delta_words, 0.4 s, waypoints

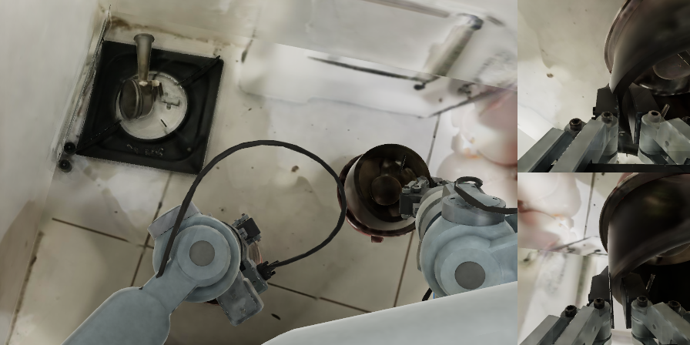R 223 971 236, 7 88 48, -100 7 2, 8. L -29 1097 182, 13 96 24, -84 24 -49, 8. Camera 1209, 0 97 25, 100 0 0

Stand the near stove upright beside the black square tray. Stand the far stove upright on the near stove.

R right 0 tipaway 0 close 8 L right 22 up 3 near 20 tipaway 3 cw 10 tipleft 7 close 8
